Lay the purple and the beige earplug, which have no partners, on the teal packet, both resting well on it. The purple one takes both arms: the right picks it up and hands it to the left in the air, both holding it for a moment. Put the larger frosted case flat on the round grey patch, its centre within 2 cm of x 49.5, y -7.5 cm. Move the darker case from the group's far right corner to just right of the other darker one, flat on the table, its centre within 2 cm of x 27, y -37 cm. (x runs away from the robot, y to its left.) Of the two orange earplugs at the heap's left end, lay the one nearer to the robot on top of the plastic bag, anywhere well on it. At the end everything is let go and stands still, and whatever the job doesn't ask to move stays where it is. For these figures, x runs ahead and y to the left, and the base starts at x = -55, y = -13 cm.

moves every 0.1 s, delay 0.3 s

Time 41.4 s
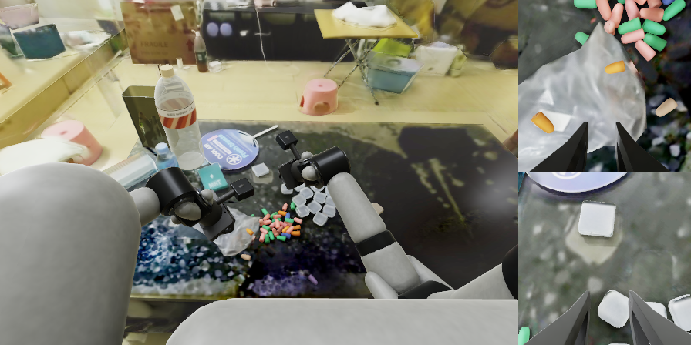C546 R522636377464576554582498557031e567600274 L484640335531593521550503413021e418566266

R517502482498496498500 L501501498499507502500
R519499477498495499500 L503502496499510502500
R528500471497495498500 L505502494499513502500
R519504481497497498500 L503501497500508501500e500489505
R516503480497496498500 L501501499500508501500e500489506
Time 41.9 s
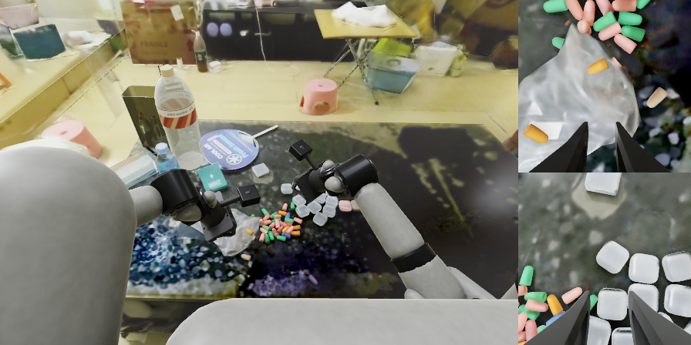C546 R531635366462579548576498565031e580600268 L485640334531594515533504406021e418561269

R519499477497495499500 L503501497500511502500
R528500472497495497500 L503502495500512503500
R518504481497497498500 L503501497500507501500
R512503483497496499500 L503501498500508501500
R512499484498496500500e520489491 L503502496499511502500
